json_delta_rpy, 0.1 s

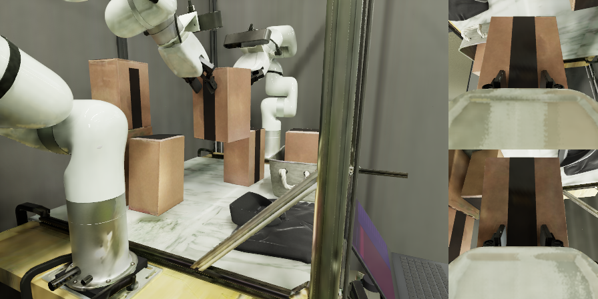R -45 28 360, 18 75 -64, -97 23 -1, 50. L -12 163 358, -16 -69 -71, 97 -23 1, 51. Camera -413 853 330, 44 -88 -19, -90 -44 0

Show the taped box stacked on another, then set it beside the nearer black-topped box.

{"right": {"position": {"x": 0.9, "y": 3.4, "z": -4.5}, "rotation": {"roll": -1.0, "pitch": 0.2, "yaw": 0.4}, "grip": 0.56}, "left": {"position": {"x": -0.1, "y": 3.4, "z": -4.3}, "rotation": {"roll": 1.2, "pitch": -0.3, "yaw": 0.8}, "grip": 0.56}}
